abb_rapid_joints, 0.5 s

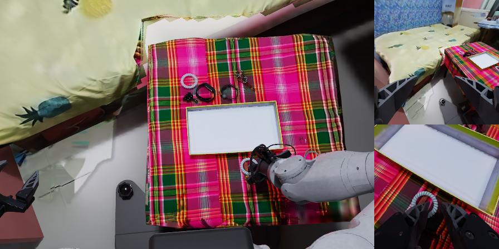R joints -14 -32 -55 -113 89 0 -30, 268 -215 16, 35 19 -91, 50 -87 1, 27. L joints 133 -73 -149 -120 -13 28 -69, 256 403 261, 75 -33 -57, -38 -92 3, 79. Camera 86 14 1169, 27 -2 -96, -8 -100 0
T_ROB_R: MoveAbsJ [-13.6,-32.5,-54.6,-112.6,88.5,-0.3,-30.2], vmax, fine, tool0;
T_ROB_R: g_MoveTo 27.0;
T_ROB_L: MoveAbsJ [132.7,-72.8,-148.8,-120.2,-13.3,28.3,-69.1], vmax, fine, tool0;
T_ROB_L: g_MoveTo 78.8;

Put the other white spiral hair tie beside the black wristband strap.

T_ROB_R: MoveAbsJ [-13.8,-32.8,-54.3,-112.2,88.7,-0.4,-29.8], vmax, fine, tool0;
T_ROB_R: g_MoveTo 0.0;
